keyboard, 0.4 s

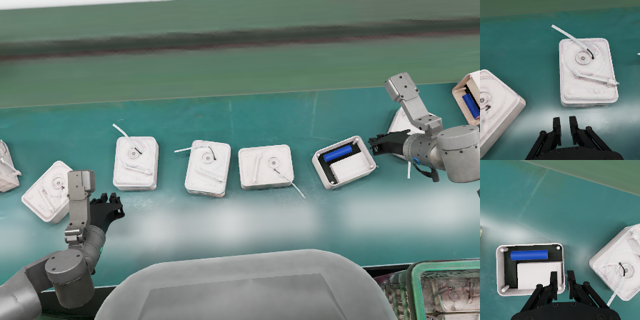R 301 800 312, -18 88 44, 92 0 39, 13. L -290 848 194, -4 71 70, 100 -1 7, 13. Camera 921, 0 95 31, 100 0 0

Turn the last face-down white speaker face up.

R> f13 w4 k1 l1
